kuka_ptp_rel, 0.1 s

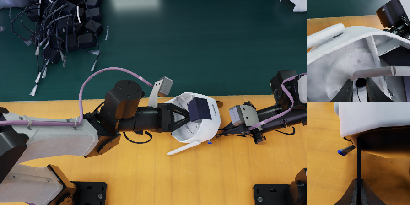R joints 2 103 31 -34 -63 -108, 162 -124 41, -16 88 -44, 98 18 0, 3. L joints -44 89 20 39 32 -53, 188 -27 94, 16 -89 -42, -27 -45 85, 14. Camera -12 -15 690, 37 11 -92, 2 -99 -11

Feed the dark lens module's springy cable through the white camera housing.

R: GRIP(0.0)
L: PTP_REL {A1 -0.91, A2 -1.66, A3 2.65, A4 -7.04, A5 -2.73, A6 0.26}
L: GRIP(22.0)
